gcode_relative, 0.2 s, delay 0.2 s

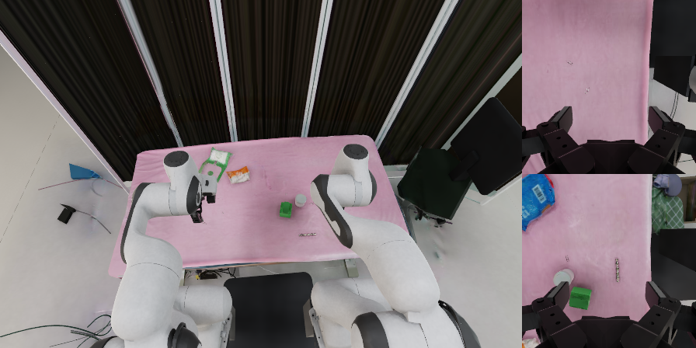R 349 -261 292, 2 -1 -100, -100 3 -2, 85. L 334 247 309, 1 -1 -100, -100 -2 -1, 85. Camera -132 21 1235, 55 -1 -83, -4 -100 -2

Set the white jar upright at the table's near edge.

T1 G91 G1 X18.0 Y9.2 Z-22.3 A-0.1 B0.2 C-0.1 S84.9
